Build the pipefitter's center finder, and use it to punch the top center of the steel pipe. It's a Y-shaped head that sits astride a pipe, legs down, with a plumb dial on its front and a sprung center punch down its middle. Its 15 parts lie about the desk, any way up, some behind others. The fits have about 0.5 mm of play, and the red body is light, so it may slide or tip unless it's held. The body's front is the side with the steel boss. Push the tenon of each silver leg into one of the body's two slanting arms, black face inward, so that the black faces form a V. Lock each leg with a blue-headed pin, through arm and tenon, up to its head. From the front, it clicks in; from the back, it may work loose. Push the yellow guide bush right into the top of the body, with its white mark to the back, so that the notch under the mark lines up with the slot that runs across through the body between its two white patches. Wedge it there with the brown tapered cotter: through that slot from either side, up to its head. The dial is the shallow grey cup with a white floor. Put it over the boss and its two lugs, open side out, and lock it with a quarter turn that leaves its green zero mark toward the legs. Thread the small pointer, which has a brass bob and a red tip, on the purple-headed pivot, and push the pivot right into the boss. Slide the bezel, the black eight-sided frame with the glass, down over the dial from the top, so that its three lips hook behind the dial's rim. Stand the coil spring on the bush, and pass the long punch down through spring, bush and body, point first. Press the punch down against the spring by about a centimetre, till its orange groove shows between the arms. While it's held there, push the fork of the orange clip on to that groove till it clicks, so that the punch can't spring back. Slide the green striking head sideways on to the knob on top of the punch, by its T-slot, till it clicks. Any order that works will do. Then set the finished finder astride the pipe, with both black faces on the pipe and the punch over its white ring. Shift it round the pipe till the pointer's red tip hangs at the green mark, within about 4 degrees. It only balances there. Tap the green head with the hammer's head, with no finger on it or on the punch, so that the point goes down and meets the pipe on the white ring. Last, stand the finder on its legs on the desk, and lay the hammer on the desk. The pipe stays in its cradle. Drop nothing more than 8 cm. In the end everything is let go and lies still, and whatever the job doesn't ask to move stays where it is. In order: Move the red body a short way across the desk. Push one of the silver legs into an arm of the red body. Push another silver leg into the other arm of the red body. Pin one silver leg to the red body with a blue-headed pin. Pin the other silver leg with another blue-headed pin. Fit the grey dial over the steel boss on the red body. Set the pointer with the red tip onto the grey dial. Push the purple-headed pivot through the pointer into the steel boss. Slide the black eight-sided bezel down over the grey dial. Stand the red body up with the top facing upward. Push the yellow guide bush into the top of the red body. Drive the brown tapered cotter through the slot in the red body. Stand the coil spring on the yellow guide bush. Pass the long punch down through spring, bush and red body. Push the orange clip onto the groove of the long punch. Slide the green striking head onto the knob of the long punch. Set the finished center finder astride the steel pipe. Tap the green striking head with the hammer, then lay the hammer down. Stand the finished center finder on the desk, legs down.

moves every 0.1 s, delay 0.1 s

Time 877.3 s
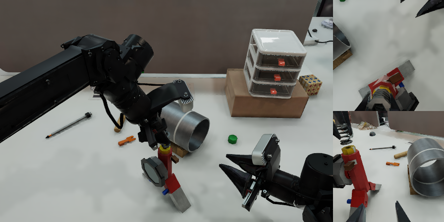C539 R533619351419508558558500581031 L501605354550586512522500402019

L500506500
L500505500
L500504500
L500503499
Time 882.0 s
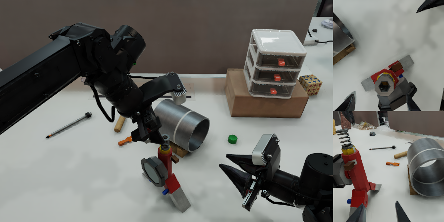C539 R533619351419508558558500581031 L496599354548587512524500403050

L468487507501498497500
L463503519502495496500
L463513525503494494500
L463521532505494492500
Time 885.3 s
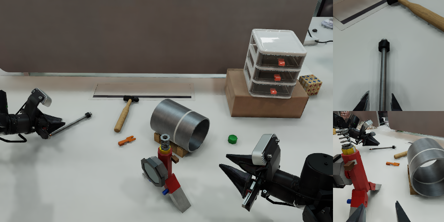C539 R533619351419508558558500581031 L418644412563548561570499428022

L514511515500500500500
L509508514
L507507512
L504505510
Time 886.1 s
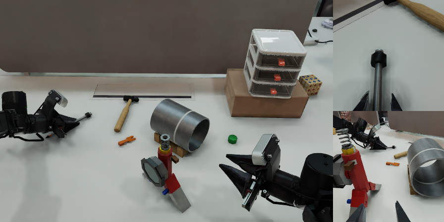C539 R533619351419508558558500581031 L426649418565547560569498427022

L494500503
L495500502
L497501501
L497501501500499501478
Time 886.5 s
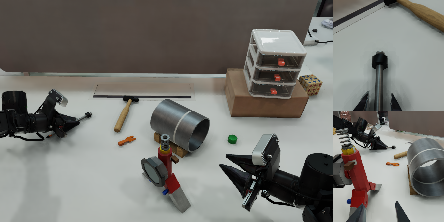C539 R533619351419508558558500581031 L426649418565547560569498427022

L497501501500499501478
L497501501500499501492
L497501501500499501493
L497501501500499501493
L497501501
L497501501
L498501501
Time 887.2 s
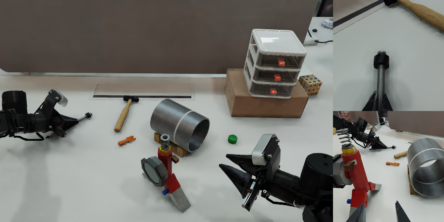C539 R533619351419508558558500581031 L426649418565547560569498427008

L498501501
hold
hold
hold
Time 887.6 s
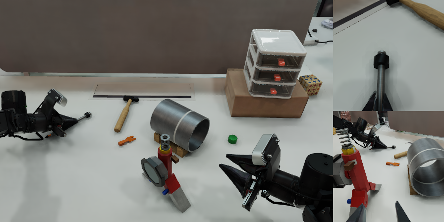C539 R533619351419508558558500581031 L425649419564547561569499428008

R497497504494500501500 L500497500
R493494508489501503500 L500493500
R486488512478500505500 L507483495499500498493
R481485515470499507500 L514474490498500496493
R478483514464499508500 L526465481496501490493
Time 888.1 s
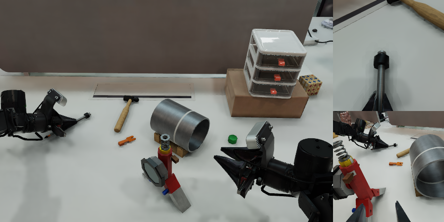C539 R529614355418515555557516580032 L425648417563549560570497429008

R477485512460499508500 L534460475495501486493
R477483512459499508500 L544459468494502481493
R476482512458499509500 L546459464493502479493
R475483510457498509500 L547459462492502478493
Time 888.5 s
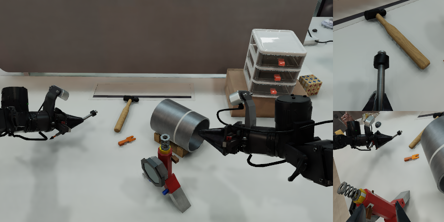C539 R520605362415530544553556564032 L436637407569544557570478432008

R475482509457498509500 L547459461492502478493
R475481508458498509500 L547459460491502478493
R476480508458498509500 L547459460491502478493
R480484504465498507500 L546459460491502478493
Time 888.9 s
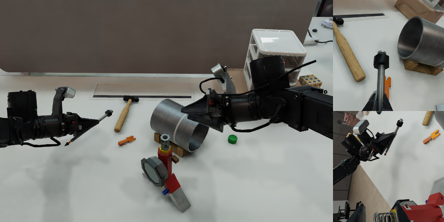C539 R510597369411538525544585527032 L453626392578533553562452438008

R485489500473498505500 L545460459491502478493
R494495498484499503500 L545460459491501478493
R500498498493500501500 L544461460491501478493
R502498499 L543461461491500478493
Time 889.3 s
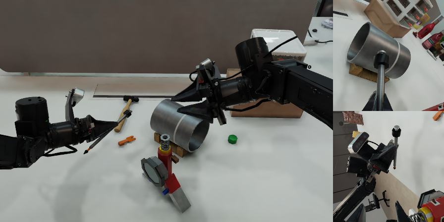C539 R505593370409539513540592501032 L470614377584518550547429447008

R500497499 L541461460491500479493
R500498499 L532466467493500482493
R500498499 L523472475495501485493
R500498499 L510483488498500491493
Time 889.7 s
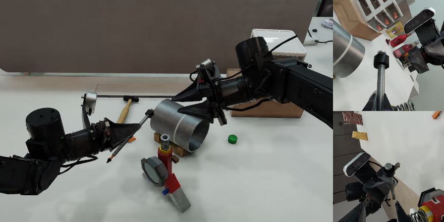C539 R505593370409540513540592500032 L485603364587505549529414457008

R500498499 L502489496501499496493
R500498499 L499493498
R499498499 L500493497
L501493497
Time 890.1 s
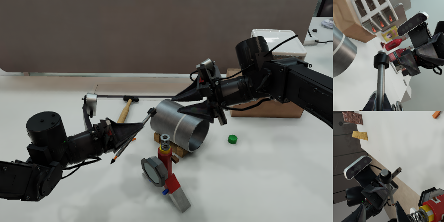C539 R505593370409539512540592500032 L486602363586502551526412460008

L501493497
L501493497
L501493497
L501495497
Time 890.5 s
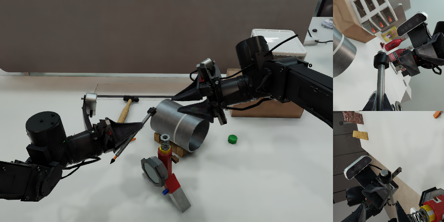C539 R505593370409539512540592500032 L486601363586501551525412459008

L501497497
L501499498
hold
hold
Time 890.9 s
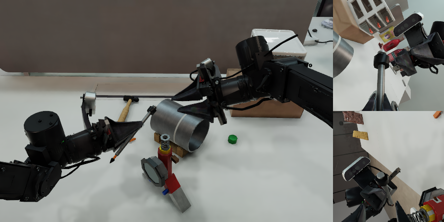C539 R505593370409539512540592501032 L486600362586500550525413457008

hold
R488503501
R477506501500499500500
R473508503
R477508505
R483506507501501500500
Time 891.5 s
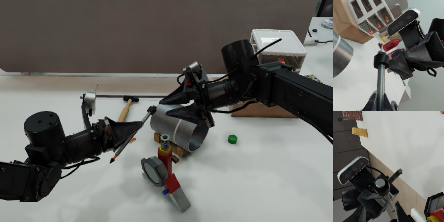C539 R497595369408539510539592501032 L486600362587500550525413457008

R486505506
R489504505
R491503503
R497501505
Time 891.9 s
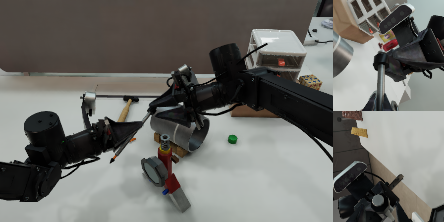C539 R492597370408539509539592502032 L486600362587500550525413457008

R502501506501503500500
R503501505
R502500503
R501499502500502499468
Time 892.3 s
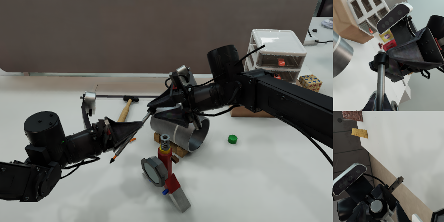C539 R492598371408538510539592502032 L486600362587500550525413457008

R501499502500502499468
R502499502500502499482
R502500502500502499483
R502500502500502499483
R502500502
R501500502
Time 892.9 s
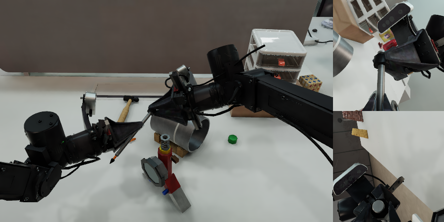C539 R492598371408538510539592502018 L486600362587500550524413458008

R501500502
R501500502
R501500502
R501500502
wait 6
L500500500500500500514
L500500500500500500511
L501500500499501500507
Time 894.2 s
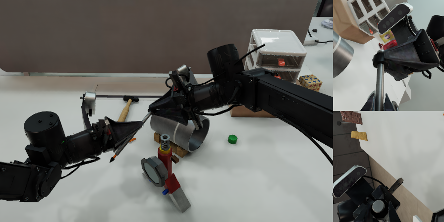C539 R492598372409540513540591500018 L486600362586500551525413457014

R496498495501496502490
R496498494501496502490
R496498494501496502490
R497499496500497502490 L497500498
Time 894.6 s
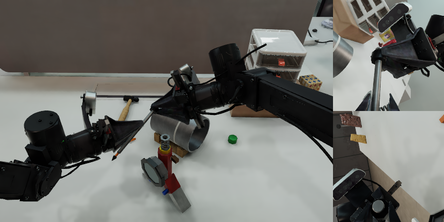C539 R493598373409540514541591500018 L486600362587500550525413457018

R498499497 L495500497
R499500498 L489501493
L484502491
R498490496505499497490 L479502488
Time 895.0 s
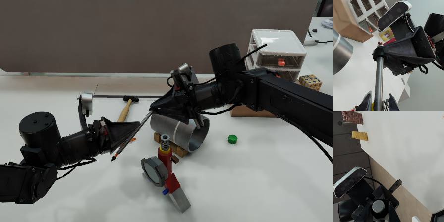C539 R493598372409539512539592501018 L483600360587500549524413458018

R497479493511499494490 L475501486
R500462488520500487490 L473502485502500504500
R504451486527500483490 L474503485505500507500
R508450484531500480490 L482508489509499514500
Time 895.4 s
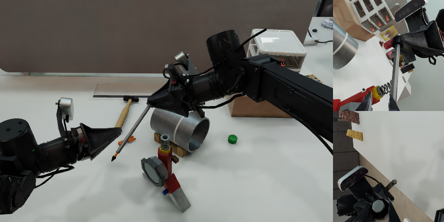C539 R492588369412545518548586518018 L474599355587501550526414456018

R510457483531500478490 L490511494511499519500
R511464484531501477490 L497514497514499525500
R512466484531501477490 L501514499517499529500
R512468486532501478490 L502516499519499532500
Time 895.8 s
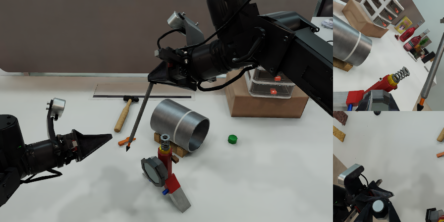C539 R494570362424554537565558549018 L470601353584514552546432443018

R512471486531501478490 L501517499519499533500
R511478489529501479490 L500517499519499534500
R511484490527501481490 L499516499520499535500
R509497495520502486490 L499513500516499529500
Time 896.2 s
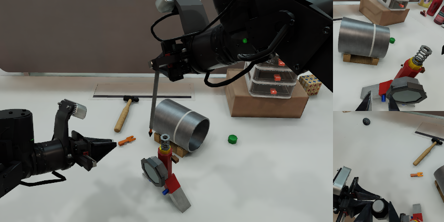C539 R497560356437553556573517566018 L472606352574534558567472431018

R506506500513502492490 L498510501512499523500
R505508505507503496490 L496506501507499513500
R505506507504503499490 L496504501503499506500
R504499505503503500490 L497503501
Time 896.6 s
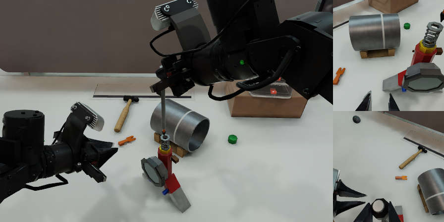C539 R499563354442552563574501568018 L472608352565542563570498429018

R503496504502502500490 L498503500
R504496504 L499503500
R503496503 L499503500
R503497502 L499503500
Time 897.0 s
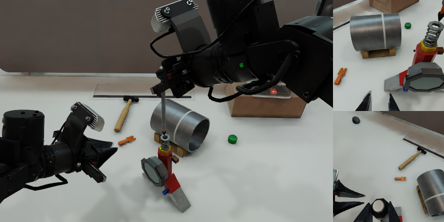C539 R499563355442551563574500568018 L472608352565542563570500429018

R503497503 L499503500
R502498502 L499502499
R501498501
R501499501
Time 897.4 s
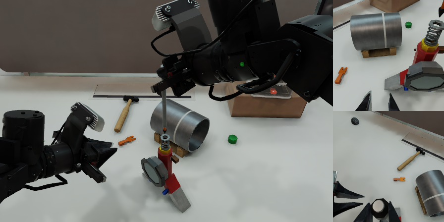C539 R499563355442551564574499567018 L471609352564543563570500429018

hold
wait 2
R499502498
R497504496
R497505496501500500490
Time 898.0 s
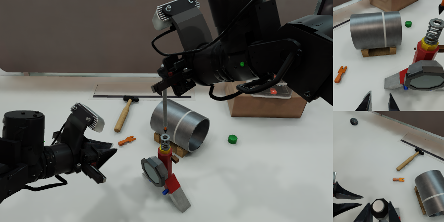C539 R499563355443551565575499567018 L471609352564543563570499429018

R497505497
R498504499
R499505500
R499506500
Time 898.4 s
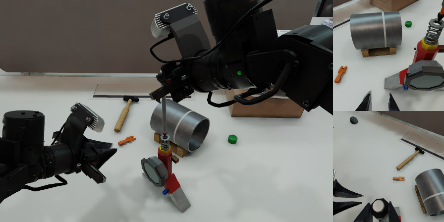C539 R499565354443550565575498567018 L471609352564543563570499429018

R499504500
R500504500
R500505500
R501506501
